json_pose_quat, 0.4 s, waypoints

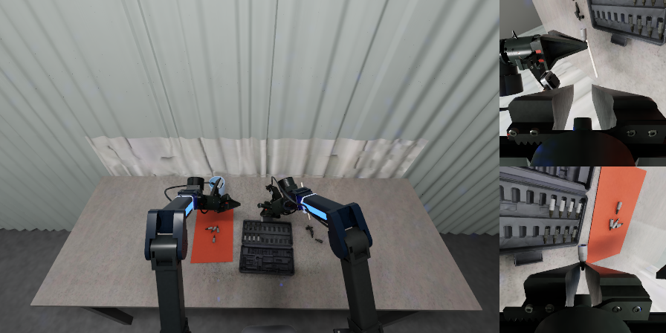R 452 -6 142, 16 61 -78, -13 79 59, 6. L 459 102 208, 19 -86 -47, 29 50 -81, 22. Camera -56 67 1016, 67 -2 -74, -3 -100 0
{"right": {"position": [0.452, -0.006, 0.142], "rotation": [0.096, -0.039, 0.942, 0.318], "gripper": 0.006}, "left": {"position": [0.459, 0.102, 0.208], "rotation": [0.158, 0.081, 0.852, -0.492], "gripper": 0.022}}

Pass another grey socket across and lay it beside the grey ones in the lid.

{"right": {"position": [0.421, -0.010, 0.064], "rotation": [0.059, 0.048, 0.997, 0.009], "gripper": 0.000}, "left": {"position": [0.455, 0.143, 0.216], "rotation": [0.149, 0.084, 0.853, -0.493]}}
